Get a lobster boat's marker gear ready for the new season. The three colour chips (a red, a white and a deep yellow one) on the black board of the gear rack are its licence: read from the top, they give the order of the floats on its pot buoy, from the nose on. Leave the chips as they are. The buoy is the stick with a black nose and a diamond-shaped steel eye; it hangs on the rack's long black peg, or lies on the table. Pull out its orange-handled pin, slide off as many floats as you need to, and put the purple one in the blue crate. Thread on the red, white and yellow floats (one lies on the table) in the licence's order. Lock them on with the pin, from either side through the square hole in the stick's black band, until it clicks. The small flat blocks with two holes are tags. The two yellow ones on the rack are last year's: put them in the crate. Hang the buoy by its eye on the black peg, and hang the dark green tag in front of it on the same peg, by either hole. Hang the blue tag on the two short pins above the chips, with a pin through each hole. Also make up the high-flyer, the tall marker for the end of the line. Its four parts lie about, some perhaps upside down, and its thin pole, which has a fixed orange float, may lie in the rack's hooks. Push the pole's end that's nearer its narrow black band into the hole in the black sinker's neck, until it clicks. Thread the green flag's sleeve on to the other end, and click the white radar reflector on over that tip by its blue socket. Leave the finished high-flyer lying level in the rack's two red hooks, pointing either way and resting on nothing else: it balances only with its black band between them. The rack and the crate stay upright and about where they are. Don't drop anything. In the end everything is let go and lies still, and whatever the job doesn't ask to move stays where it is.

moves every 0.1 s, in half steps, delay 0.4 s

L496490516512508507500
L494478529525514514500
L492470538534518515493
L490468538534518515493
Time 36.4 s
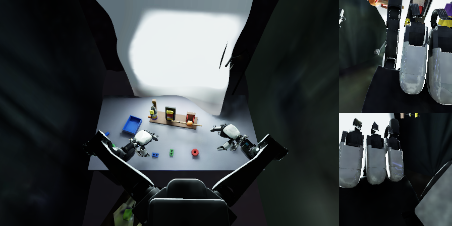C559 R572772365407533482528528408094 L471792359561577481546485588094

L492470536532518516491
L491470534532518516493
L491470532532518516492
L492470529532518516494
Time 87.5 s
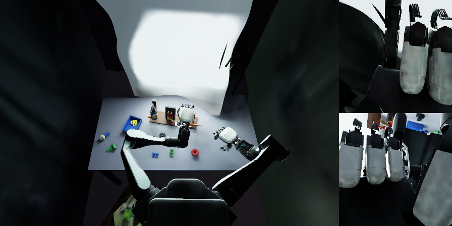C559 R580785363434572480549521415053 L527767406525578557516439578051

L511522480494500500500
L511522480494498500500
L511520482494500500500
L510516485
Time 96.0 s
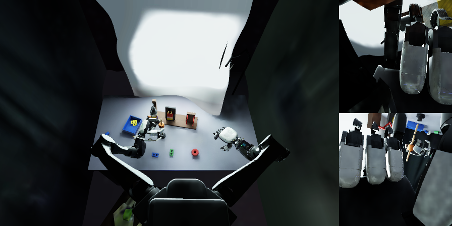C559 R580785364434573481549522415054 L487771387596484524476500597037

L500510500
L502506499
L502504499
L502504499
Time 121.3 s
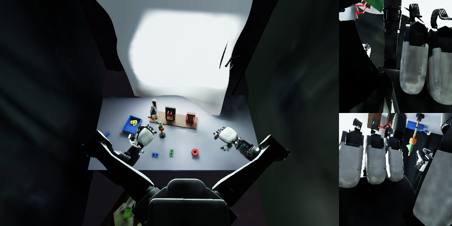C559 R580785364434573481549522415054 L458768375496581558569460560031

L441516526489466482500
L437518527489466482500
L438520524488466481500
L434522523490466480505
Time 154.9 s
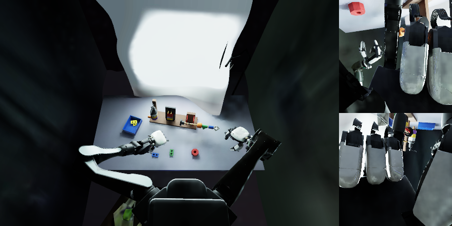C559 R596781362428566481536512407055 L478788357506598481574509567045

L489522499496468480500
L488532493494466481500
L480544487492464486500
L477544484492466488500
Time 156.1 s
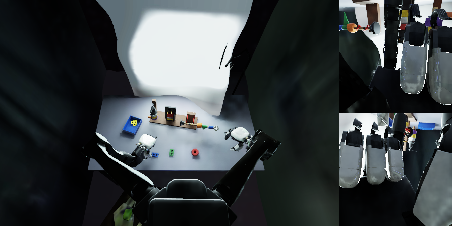C559 R596781362428566481536512407055 L470798356540591491529497596043

L492512494498494499500
L492510494499494498500
L495506497
hold
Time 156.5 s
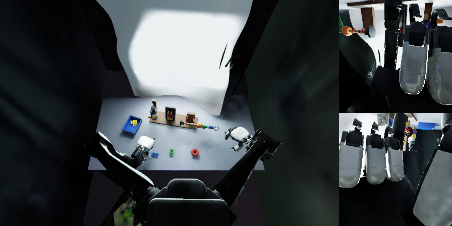C559 R596781362428566481536512407055 L467801354540591491523499597042

hold
hold
hold
L515510496
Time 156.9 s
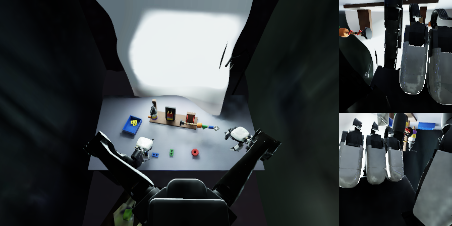C559 R596781362428566481536512407055 L466803353541591492520499598042

L527520494
L533522492
L531518493
L524514495
L520510498
L516510497
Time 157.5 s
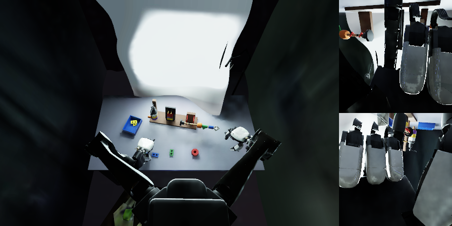C559 R596781362428566481536512407055 L469805353541591492520499598042

L516508499
L510506499
L513506500
L516510499
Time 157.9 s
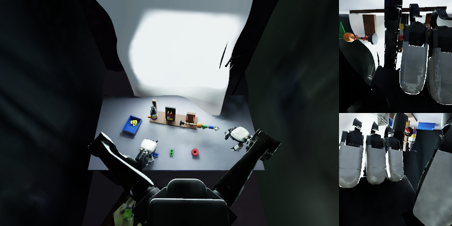C559 R596781362428566481536512407055 L472808352541591492520499598042

L516510499498502499495
L516508499497502497495
L515508500497502497492
L516508499497502497492
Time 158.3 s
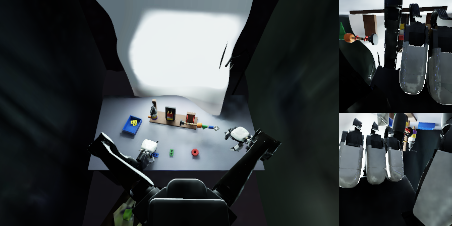C559 R596781362428566481536512407055 L473808352540591493519499598042

L515506500499502496492
L515506502499502496492
L512504505499502496492
L514502506499502496492
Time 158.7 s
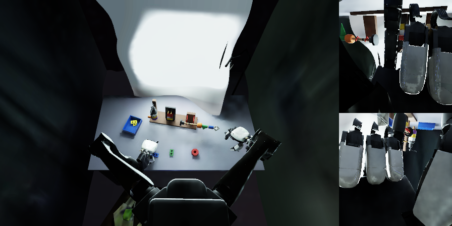C559 R596781362428566481536512407055 L473808351540592493519499598037

L510502507501500498492
L514500511501500496492
L511500509501500498492
L509500510501502498495
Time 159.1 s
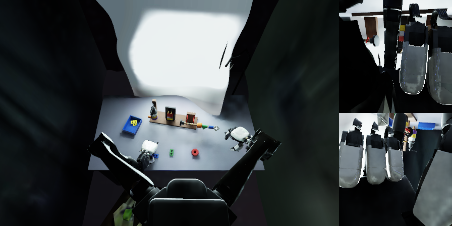C559 R596781362428566481536512407055 L473808350540591492520500598028

L509500510503502497495
L509500510503502497506
L509500508
L510500507
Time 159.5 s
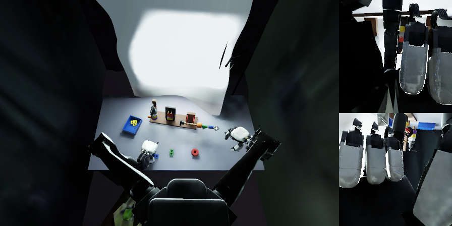C559 R596781362428566481536512407055 L473809350540591491519501598023

L510500507
L509500508
L509500508
L509500508
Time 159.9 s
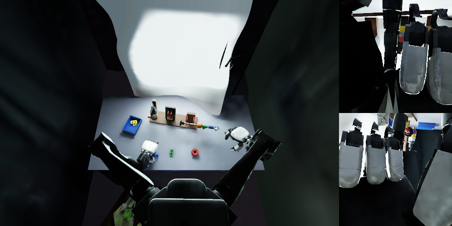C559 R596781362428566481536512407055 L473809350540591491520501598023

L509500508
L510500507
L510500507
L509500508
L509500508
L510500507
L502478514501500496500
L494456521
L493448527502492493500
L500452529503482489500
L514454527500474479500
L520454527498472473500
L519456528498470473500
L515456529499468475500
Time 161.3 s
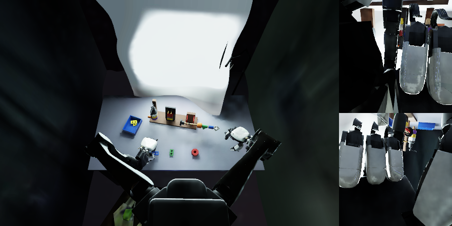C559 R596781362428566481536512407055 L474802354545589493516499599023

L516460527497470474500
L516464525496470472500
L511470524496470472500
L511472522494470473500
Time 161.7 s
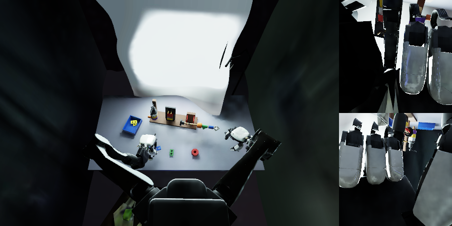C559 R596781362428566481536512407055 L478794358561579502496500600023

L508474521495472474500
L509476522494470473500
L508480521494470473500
L508482519494472473500
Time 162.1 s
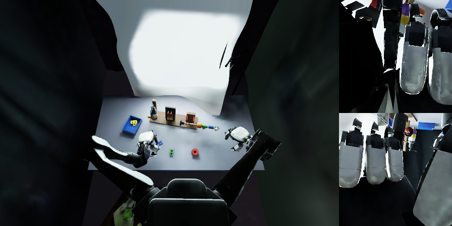C559 R596781362428566481536512407055 L481788363573566514476507597023

L509484516492472473500
L509486516492472471500
L509488516492472471500
L506492515492474473500
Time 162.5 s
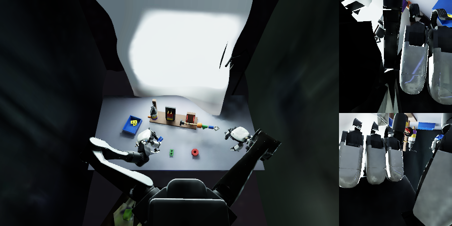C559 R596781362428566481536512407055 L482784367581552528458517589023

L506492515492472471500
L506494515492472471500
L506494515492472473500
L506494515492474473500
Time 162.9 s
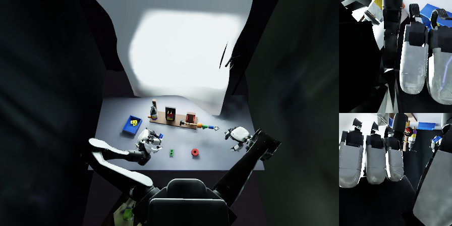C559 R596781362428566481536512407055 L483781370583538542446532578023

L507494517492474471500
L507496517492472471500
L509496516492472471500
L511496516492474471500
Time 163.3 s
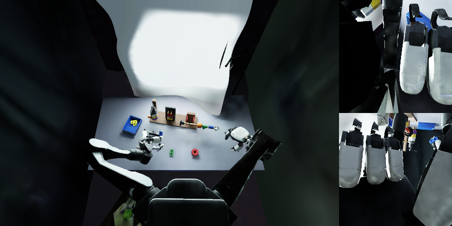C559 R596781362428566481536512407055 L484780373579524556440548564023

L509496518494474473500
L508496521494472473500
L511496522494474471500
L511496522494474471500
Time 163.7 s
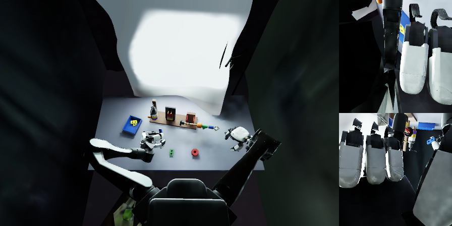C559 R596781362428566481536512407055 L485779376570512571440563549023

L511496524496472472500
L514496525496472472500
L516496527496474472500
L515496529496472472500
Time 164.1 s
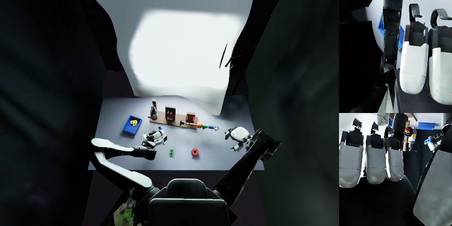C559 R596781362428566481536512407055 L485778381555503583445576534023

L518496532496472472500
L522496531496472472500
L522494533496472472500
L525494534497472474500
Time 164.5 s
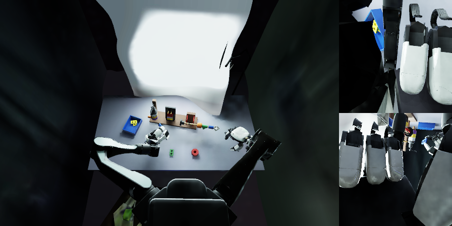C559 R596781362428566481536512407055 L487777386536496593456587521023

L528492538497472474500
L531490537497472474500
L533488534497472474500
L532490530498476478500
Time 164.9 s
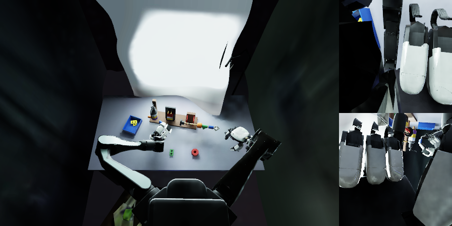C559 R596781362428566481536512407055 L489776392515493599470595511023

L528492523497484484500
L524492518499488488500
L519492515499488490500
L518492511500490492500
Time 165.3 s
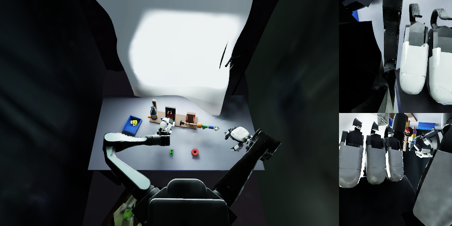C559 R596781362428566481536512407055 L493775399493495600486599504023

L516492512500492492500
L515492510500492492500
L514492511500492492500
L513494509498494494500
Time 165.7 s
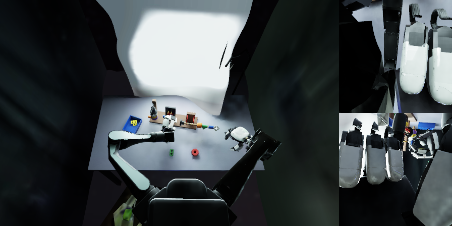C559 R596781362428566481536512407055 L497773402482497598494600502023

L508496506
L505496503
hold
hold
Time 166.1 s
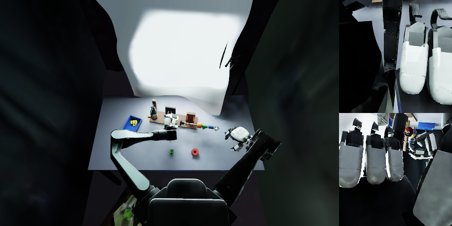C559 R596781362428566481536512407056 L499772404477499597499600501023

hold
hold
hold
hold
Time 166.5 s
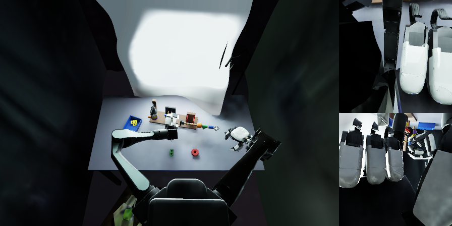C559 R596781362428566481536512407056 L500772404476500597500600500023

hold
L506502505500504506500
L509504508500510513500
L512504507499512517500
L507504504499506511500
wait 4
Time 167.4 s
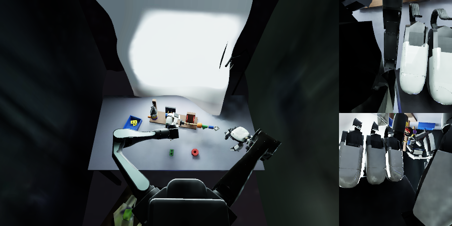C559 R596781362428566481536512407056 L501773406481499598492600500023

L502498508501496502500
L504498513501492504500
L505500509501494502500
L505502509
L503502512500498500500
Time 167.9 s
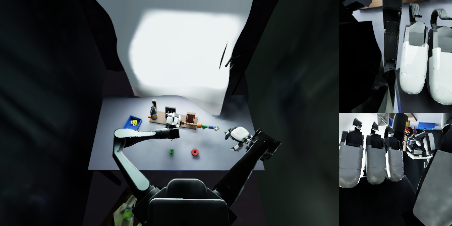C559 R596781362428566481536512407056 L502773406481499598491600500023

L501500510
L503500512
L504500513
L501500512
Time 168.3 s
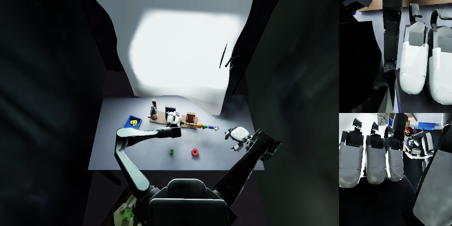C559 R596781362428566481536512407056 L502773408478498597490599500023

L500500506
hold
hold
hold
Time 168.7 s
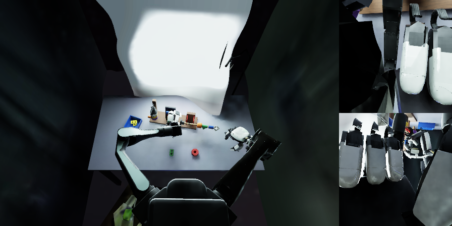C559 R596781362428566481536512407056 L503773410477498597489599500023

L500500506
L501502512
L503502516
L503500510
L501500504
L502500501500500500518
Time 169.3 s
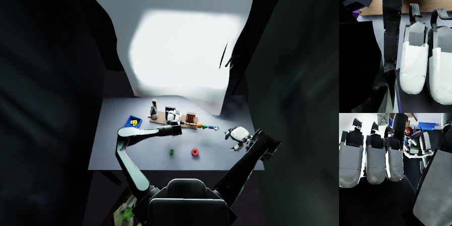C559 R596781362428566481536512407056 L503773411477498597490599500023

L502500501500500500518
L501500502500500500509
L500498500500500500507
L502498499500500500505
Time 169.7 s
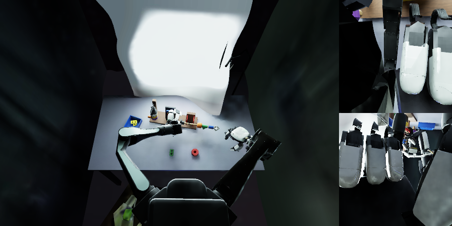C559 R596781362428566481536512407056 L503774413477498597490599500023

L500500500500500500505
hold
hold
hold
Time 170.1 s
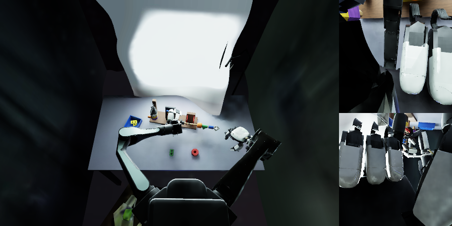C559 R596781362428566481536512407056 L503773413477498597490599500029

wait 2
L487500477
L473498456
L468496441499508488500
L466496439498512478500
L464494442499512469505
L463496444498510465505
L460500449498508463506
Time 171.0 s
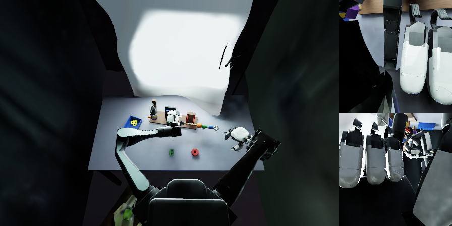C559 R596781362428566481536512407056 L502773408479498598492600500030

L456500455497504461505
L450500465497502461506
L446498472500500463505
L431496485501498462506
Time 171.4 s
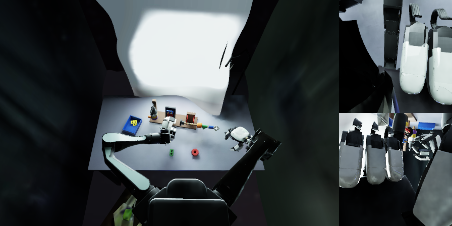C559 R596781362428566481536512407056 L497772396488503599513599499030

L423496493502498464506
L414492504503498466507
L410488512506500469506
L423490514503496476505
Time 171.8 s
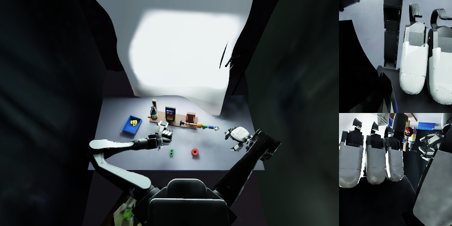C559 R596781362428566481536512407056 L490772389492507599539592497032

L443488510501504483505
L462484505504516486505
L465486502506518486506
L456488507501512483505
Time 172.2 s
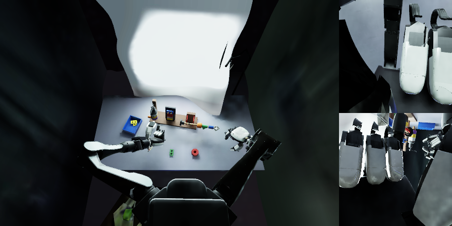C559 R596781362428566481536512407056 L476772389493507599560580498035

L452492508498514478506
L454492505497520474506
L464498506493516475506
L481504506491514478505
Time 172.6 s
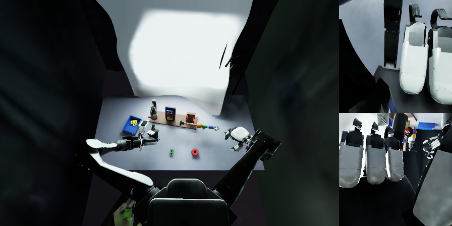C559 R596781362428566481536512407056 L468770390502507600569573494036

L495504506494512479506
L499506504494510481505
L506506515495506474506
L512506521494506466505
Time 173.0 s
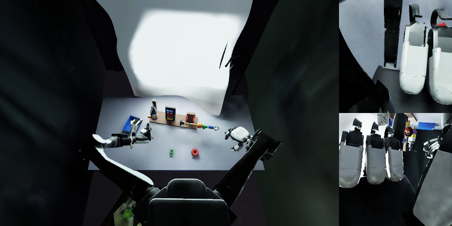C559 R596781362428566481536512407056 L460768392513508599578560485038

L522504531495504460506
L530502537495502460505
L533494541499500461506
L531490537501500466505
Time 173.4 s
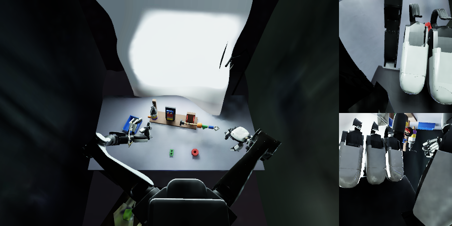C559 R596781362428566481536512407056 L461768393521509597586546477040

L525494530500498473505
L521492523502498479505
L518494520501498483505
L513494517500500487500
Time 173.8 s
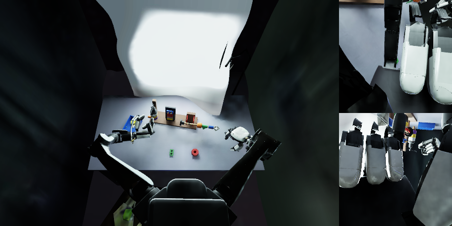C559 R596781362428566481536512407056 L465768400524506597594522475041

L510494514501500489500
L508492512501498489500
L510494512499498490500
L510494512499498490500
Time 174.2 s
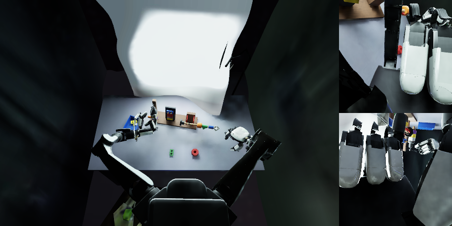C559 R596781362428566481536512407056 L469766405523502597597510476042

L507496510500498492500
L504498507
hold
hold
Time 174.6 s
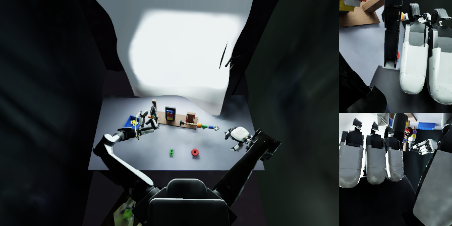C559 R596781362428566481536512407056 L471765407523501597597503477043

hold
L501502512
L504506522
L507506523
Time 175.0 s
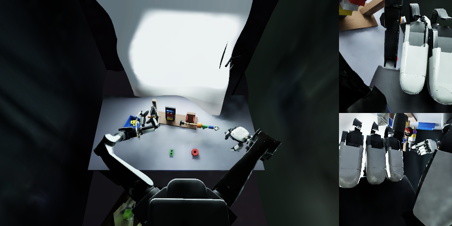C559 R596781362428566481536512407056 L472764408522500597597501478043

L507508517
L506508515
L504508513
L504506515
L504506515
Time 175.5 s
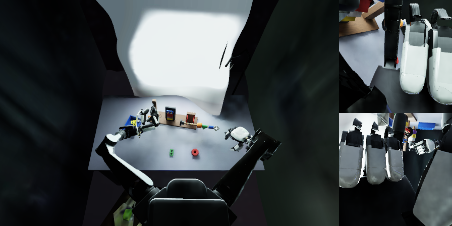C559 R596781362428566481536512407056 L472765412522500598598500478043

L505504509
L501502504502502499465
L500502500502502499465
L500500500500500500476
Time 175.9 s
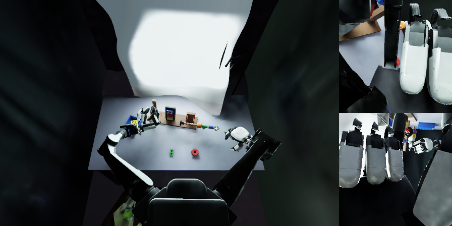C559 R596781362428566481536512407056 L473766415522500598598500478043

L502502499500500500490
L500500500501500502490
L500500500501500502490
hold
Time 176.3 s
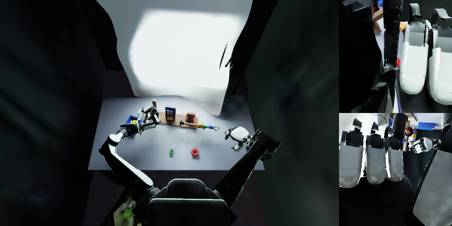C559 R596781362428566481536512407056 L473766415523499597597500477025

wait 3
L496496487
L492490471
L492492459
L491492455
L491490455
L491490455
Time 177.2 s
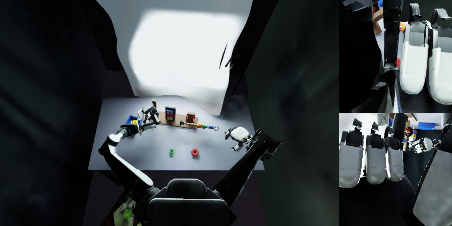C559 R596781362428566481536512407056 L473766414522499598598501478025

L492486457
L492482457
L492482457
L491484455
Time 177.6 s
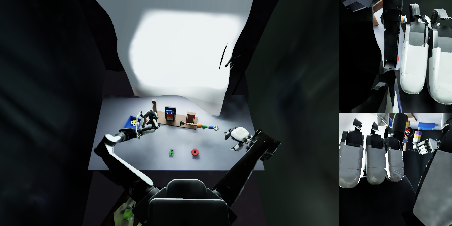C559 R596781362428566481536512407056 L471765406522500598598501478025

L491482461503502503490
L491480467508502506490
L494484479512504513490
L499490490513506517490
